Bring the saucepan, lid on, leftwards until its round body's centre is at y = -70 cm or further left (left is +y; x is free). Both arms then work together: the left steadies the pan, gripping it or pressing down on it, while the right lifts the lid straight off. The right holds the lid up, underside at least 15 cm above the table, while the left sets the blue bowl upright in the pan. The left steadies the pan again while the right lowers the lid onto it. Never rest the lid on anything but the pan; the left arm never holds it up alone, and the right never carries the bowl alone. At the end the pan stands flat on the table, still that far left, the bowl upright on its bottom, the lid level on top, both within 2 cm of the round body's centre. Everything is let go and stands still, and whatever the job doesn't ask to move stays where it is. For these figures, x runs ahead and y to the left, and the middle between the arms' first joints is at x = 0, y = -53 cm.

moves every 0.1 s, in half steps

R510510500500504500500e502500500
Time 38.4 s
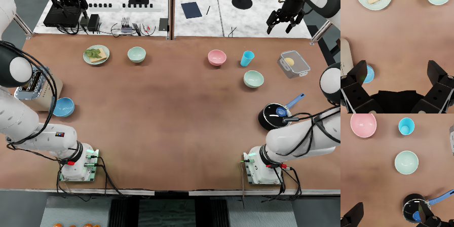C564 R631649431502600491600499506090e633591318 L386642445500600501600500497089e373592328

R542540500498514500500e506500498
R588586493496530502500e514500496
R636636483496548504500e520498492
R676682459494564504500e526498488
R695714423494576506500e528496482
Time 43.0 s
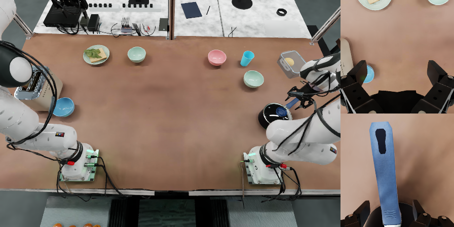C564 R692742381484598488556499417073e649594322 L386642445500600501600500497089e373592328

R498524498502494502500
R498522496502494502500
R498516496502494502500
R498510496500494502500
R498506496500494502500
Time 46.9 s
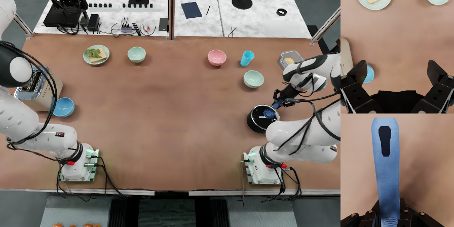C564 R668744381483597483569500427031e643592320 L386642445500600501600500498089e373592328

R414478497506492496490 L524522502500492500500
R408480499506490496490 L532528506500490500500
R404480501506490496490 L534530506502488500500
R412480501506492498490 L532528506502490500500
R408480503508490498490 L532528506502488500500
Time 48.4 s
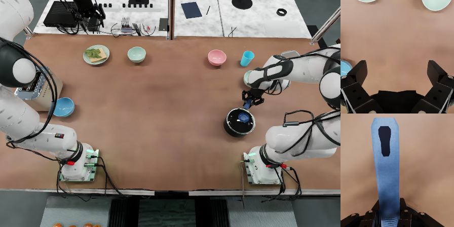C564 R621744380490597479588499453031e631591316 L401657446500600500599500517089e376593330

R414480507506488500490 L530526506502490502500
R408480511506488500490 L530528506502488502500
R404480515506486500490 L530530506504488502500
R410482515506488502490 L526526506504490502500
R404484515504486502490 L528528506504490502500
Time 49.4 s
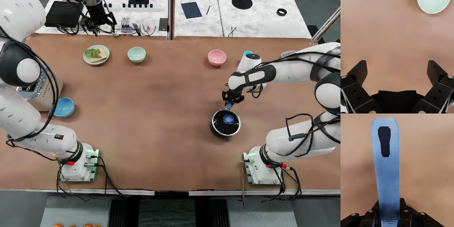C564 R591742381495598480597501476031e625591317 L412668447501600499596499529089e378594333

R400498517498482500490 L528528508504490504500
R400498517498480498490 L530528508504488504500
R410498519500482498490 L526526506504490504500
R406498519500482498490 L526526506504490504500
R402498519500480498490 L526528508504488504500
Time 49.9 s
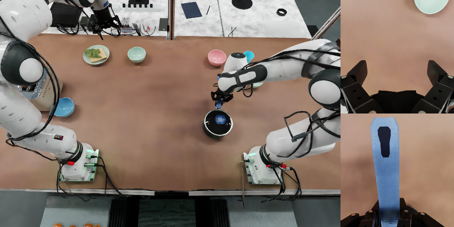C564 R575742381496598479599501489031e622593323 L418673447502600499594499535089e379595334

R410498519500482498490 L522526508504490504500
R404498519500480498490 L524528510502490504500
R400498519500478498490 L526530510502488504500
R408498519500480498490 L524526510504490506500
R402498521500480498490 L526528512504490506500
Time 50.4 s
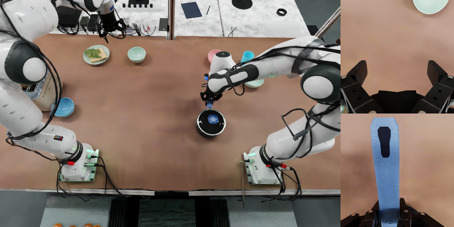C564 R562742382499598479600501503031e619596329 L423678447502600499591499541089e380596336

R400500521502478498490 L528528510504488506500
R408498521502480496490 L524524510504490504500
R402498521502480498490 L524526510504490504500
R398498521502478498490 L524528512504490504500
R406498521502480498490 L522524510504490504500
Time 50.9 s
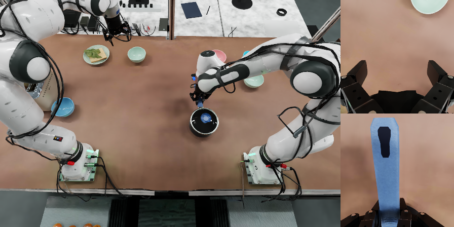C564 R545742383503598479598502519031e614601337 L429683448502600499588499547089e382598339

R402500521502478498490 L526528510504490504500
R398500521502476498490 L528528510504488506500
R406500521502478498490 L524526510504490506500
R400500523502476498490 L526526512504490504500
R398500523502474498490 L528526514504488504500
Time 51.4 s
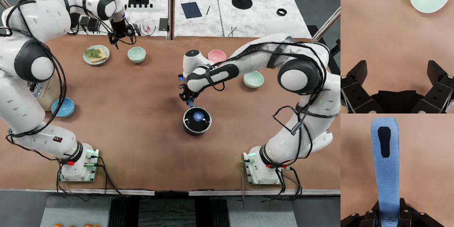C564 R530742384506598480594501534031e607607344 L434688448502600498585499553089e384599341

R406498523502476498490 L524524514504490504500
R402500523502472498490 L528524514504490504500
R398500525502470498490 L530526516504490504500
R408500525502470498490 L528522516504490504500
R412504525502472500490 L526522516504490504500
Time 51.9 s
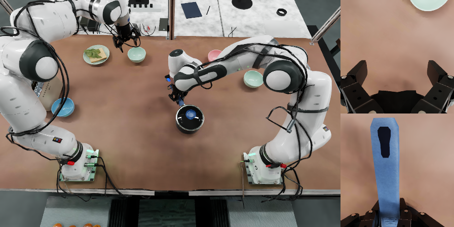C564 R514742385510598481587501549030e599615349 L439694448502600498581500558089e386601344

R422508525502474500490 L524518518504490504500
R432508526504478500490 L522514520504492504500
R440508524504480500490 L520510520506494504500
R450506524504482500490 L518506520506494504500
R456506522504484498490 L516506520504494504500
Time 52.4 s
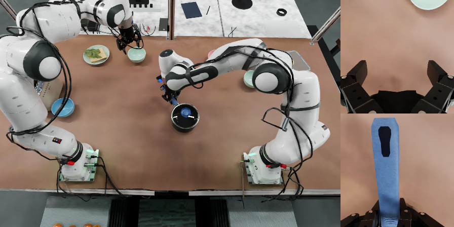C564 R505743386511597481581502558030e593623352 L442697448502600498578500562089e387602345

R462506522504486498490 L516506518504494504500
R464504522506488500490 L516508520504496504500
R464502524506488500490 L516508520504496504500
R466502524506488500490 L518508520504496504500
R468502522506488500490 L516506520506496504500
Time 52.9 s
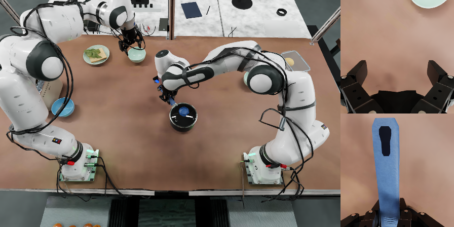C564 R501744387513597481578502562030e590626353 L444700448502600498577500564089e388603346

R474500522506490500490 L512504520506496504500
R480500518506492500490 L508500518506498504500
R486500518506494500490 L504496518504498504500
R488500516506494498490 L502494518
R488500516506494498490 L502494518
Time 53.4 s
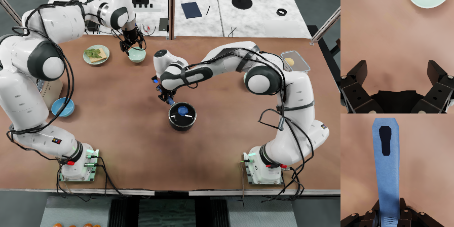C564 R499744388513597481578502563030e589628353 L445700448501600499576500565089e389604347

R488500516506494498490 L502496516
R490500514506496500490 L504498514
R494500512 L504498508
R498498510 L502500504
R502498508
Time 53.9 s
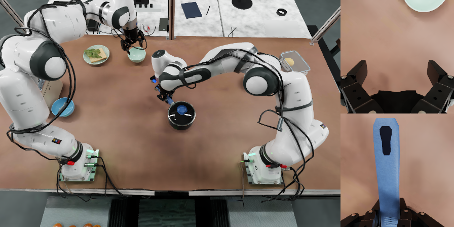C564 R497745389513598484576501565030e588629353 L446700451500600500576500565089e389605348

R504500504 L496498498
L496498496
L496498496
L496498496
L496498498
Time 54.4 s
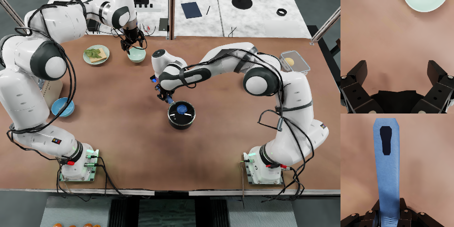C564 R497744390513598484576501565030e588629353 L446700451500600500576500565089e390605348

L496498498
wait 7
R502500498500500500525
R502500498500500498525
R504500498500500498525
R502498496500500498516
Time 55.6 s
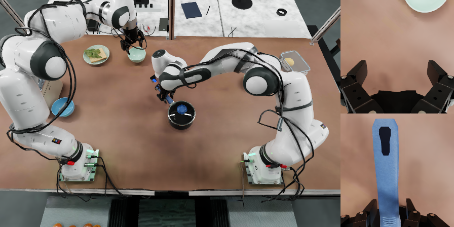C564 R498745390513598484576500565053e588629353 L446700451500600500576500565089e390605348

R502498494
R500498494
R500498496
R500496496
R500496496
R500496496
R500498496
hold
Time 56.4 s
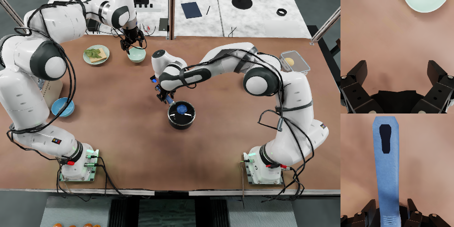C564 R498745390514598484576500565055e588628353 L446700451500600500576500565089e389605348

R500474498502500502534
R500450500504500504534
R502422498506500506533 L508508488
R506404494506500508520 L518514478
R510396488506502508507 L526518468
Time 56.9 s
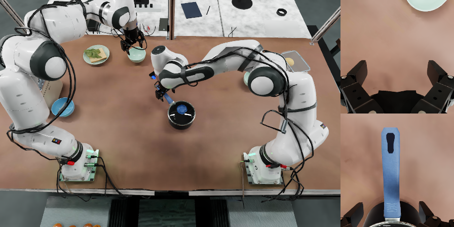C564 R497734391512599489576498566090e590623350 L446701449499600499576501565089e390605348

R512422486502502506500 L526514474
R526434470500502508500 L536520464
R534442454500502510500 L544524458
R536450450500502512500 L548528454
R546460438502502514500 L554532446
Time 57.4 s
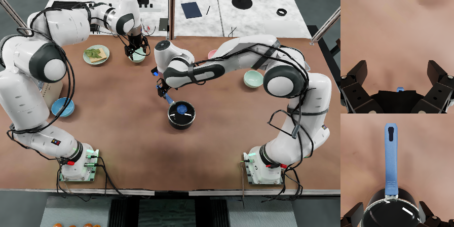C564 R501722386509599494575497566089e597612342 L452705442499600498577502564089e391604346

R556472428504504514500 L556534442
R554484432502504512500 L550530448
R560492430504504512500 L550530446
R560496428504504514500 L552530446506498498500
R552496436502504514500 L546526452506498498500
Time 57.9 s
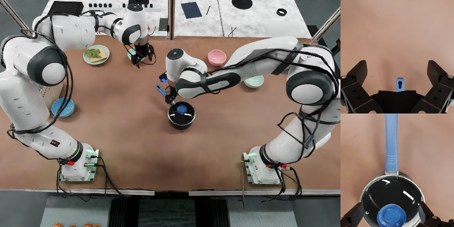C564 R511720374506600498575497566089e606601331 L461711432499600498577502564089e393603343

R548494442502502512500 L550530446506498498500
R542490450504502512500 L554532442
R526488464502500512500 L546526452
R510488478500500512500 L550530448
R498486490498498510500 L552530446
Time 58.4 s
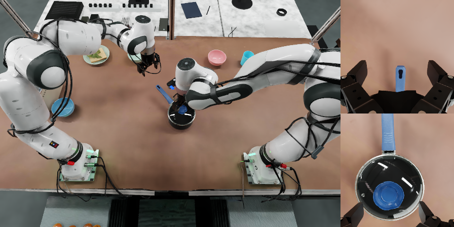C564 R520721366504600501577496564089e611595320 L469717421499600498577502564089e396602341

R488488498498498510500 L546526456
R482488500496498510500 L550528450
R480488500496498510500 L554532448
R480488500496498510500 L550528456
R482490502496496508500 L550530458
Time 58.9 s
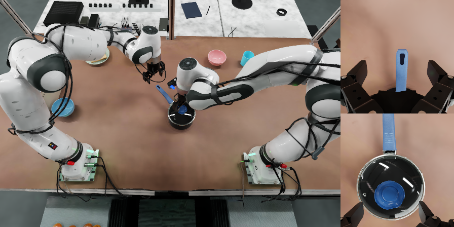C564 R519720366502600501577498564089e612595319 L477721411499600499577502564089e398602339

R488492502498498506500 L546528464
R494494500 L544528470
R496496500 L542528476
L536526482
L534524488
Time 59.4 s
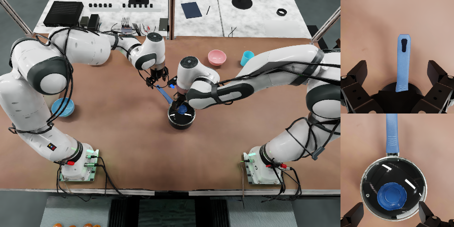C564 R518719366499600500576500565089e612594319 L482724404498600499577502564089e400602338

L532524492
L532524492
L532524492
L534524492
L534524492
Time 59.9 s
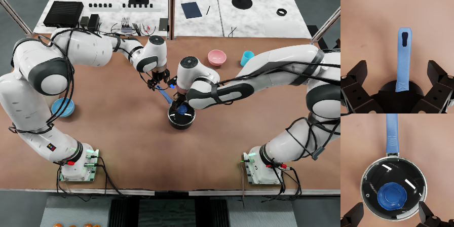C564 R518719366499600500576500565089e612594319 L484726402498600500577502564089e401603337

L530520496
L526518500
L524516504
L522514504
L522514506
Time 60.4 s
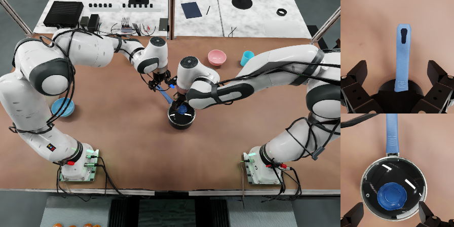C564 R518719366499600500576500565089e612594319 L485726401499600500577501564089e402603338

L518514504
L514510504
L508504504
L504498506
L504494506
